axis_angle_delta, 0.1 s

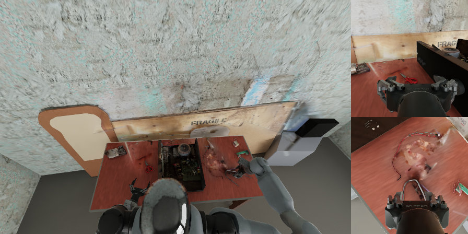R 382 -468 116, 25 14 -96, 84 -52 14, 63. L 289 214 124, 94 -15 -31, -16 -99 1, 102. Camera -71 -22 1244, 66 2 -75, 5 -100 1

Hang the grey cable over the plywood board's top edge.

right position: 1.5 -1.0 -0.5; rotation: -0.71 0.44 0.54 10.1; gripper: 5.1
